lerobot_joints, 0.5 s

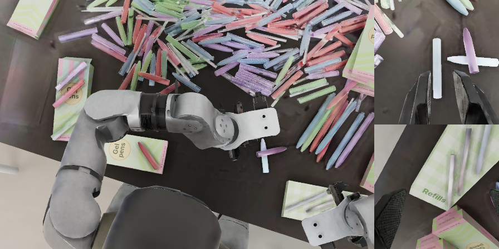R joints -94 -112 115 -25 -12 -17 52, 159 -285 73, 3 -6 -100, 77 64 -2, 82. L joints -72 22 -62 0 -88 63 29, 256 -88 50, 26 -49 -84, -88 -47 0, 21. Camera 92 -3 951, 15 5 -99, 32 -95 0
{"right_j1.pos": -94.0, "right_j2.pos": -111.5, "right_j3.pos": 114.6, "right_j4.pos": -24.6, "right_j5.pos": -12.0, "right_j6.pos": -17.5, "right_j7.pos": 52.5, "right_grip.pos": 100, "left_j1.pos": -71.9, "left_j2.pos": 21.9, "left_j3.pos": -61.5, "left_j4.pos": 0.1, "left_j5.pos": -88.1, "left_j6.pos": 62.7, "left_j7.pos": 29.2, "left_grip.pos": 26}

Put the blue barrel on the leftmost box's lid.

{"right_j1.pos": -94.0, "right_j2.pos": -111.5, "right_j3.pos": 114.6, "right_j4.pos": -24.6, "right_j5.pos": -12.0, "right_j6.pos": -17.5, "right_j7.pos": 52.5, "right_grip.pos": 100, "left_j1.pos": -70.6, "left_j2.pos": 21.0, "left_j3.pos": -64.2, "left_j4.pos": 2.9, "left_j5.pos": -81.9, "left_j6.pos": 59.6, "left_j7.pos": 24.0, "left_grip.pos": 27}
